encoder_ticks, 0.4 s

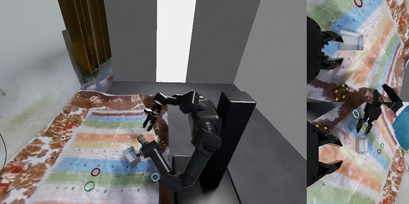R joints -12 -52 4 -132 -58 80 5, 421 -217 187, 44 39 -81, 65 -76 -1, 30. L joints -36 29 -44 -112 55 75 11, 446 11 109, 37 -44 -82, -76 -65 0, 31. Camera 283 825 1173, 5 -84 -54, -100 -6 0
1913,1460,2099,547,1389,2964,2109,30,1641,2383,1548,772,2674,2902,2178,31

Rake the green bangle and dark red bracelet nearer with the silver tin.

1913,1460,2099,547,1389,2964,2109,30,1609,2371,1474,857,2604,2822,2107,30
